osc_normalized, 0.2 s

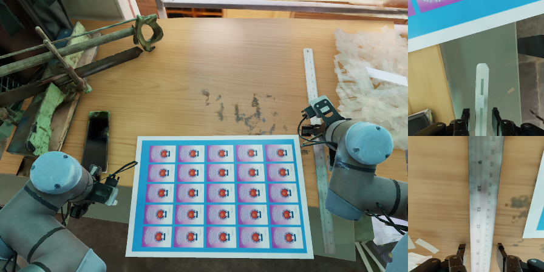R 567 -243 18, 49 3 -87, -7 100 -1, 43. L 305 376 21, 3 21 -98, -98 17 1, 32. Camera 196 6 802, 37 10 -92, 12 -99 -6

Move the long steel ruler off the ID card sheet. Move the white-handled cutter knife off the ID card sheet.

[-0.010, 0.031, 0.153, 0.000, 0.000, 0.000, -0.04, 0.006, 0.001, 0.118, 0.000, -0.003, -0.011, -0.10]
